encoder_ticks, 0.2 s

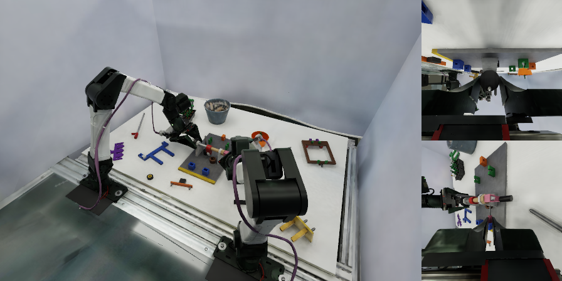R joints 31 76 24 22 -4 53, 282 -87 77, 70 50 -50, 0 -70 -71, 9. L joints -19 109 73 -43 29 -111, 335 74 67, -1 -52 -86, 100 0 0, 46. Camera -290 -340 692, 68 37 -63, 47 -88 -1
2401,2912,2319,2302,2004,2650,9,1834,3291,2876,1558,2381,787,46

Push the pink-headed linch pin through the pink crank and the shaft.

2401,2911,2324,2297,2004,2647,0,1834,3291,2876,1558,2381,787,1
